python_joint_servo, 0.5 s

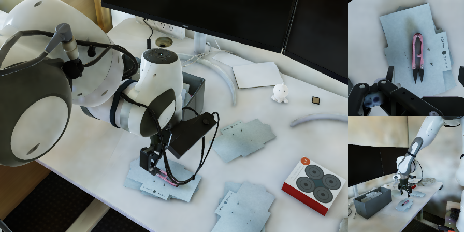R joints -33 7 22 -142 -6 147 -76, 461 -92 85, -4 -2 -100, -95 32 3, 88. Camera -72 -336 915, 62 25 -74, 38 -93 0
arm.servo_j([-0.580, 0.131, 0.385, -2.470, -0.112, 2.568, -1.333])
arm.gripper.move(0.088)

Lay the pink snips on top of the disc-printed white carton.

arm.servo_j([-0.640, 0.180, 0.426, -2.482, -0.127, 2.647, -1.441])
